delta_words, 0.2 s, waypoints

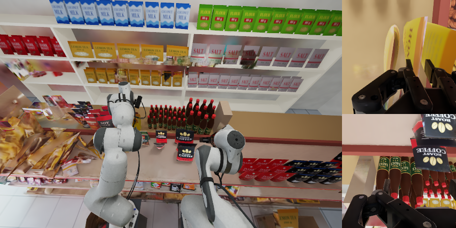R 265 737 425, 2 87 49, -100 1 3, 88. L -322 935 791, 0 100 0, -7 0 -100, 25. Camera 1155, 2 76 65, 100 -3 0

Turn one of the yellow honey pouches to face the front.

L down 9 away 1 tipaway 0 close 2
